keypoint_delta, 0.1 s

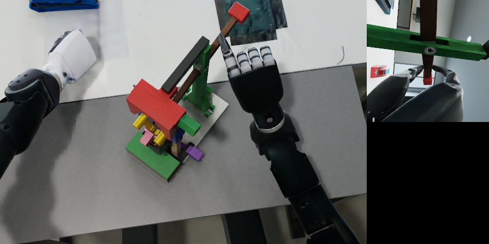R 64 785 370, -41 -12 91, -12 -98 -18, 16, tips 19 96 171, 20 132 188, 2 93 123, -16 98 125, -34 101 121. L -246 1000 430, -38 81 44, 86 13 50, 31, tips 11 90 169, 14 141 181, 20 94 118, 37 92 111, 53 94 119. Camera 1018, 0 96 27, 100 0 0

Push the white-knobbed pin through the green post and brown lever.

R500500500498485497502515503t500500500i500499500r500500500 L501506498503502500495499496t500501500i500500500
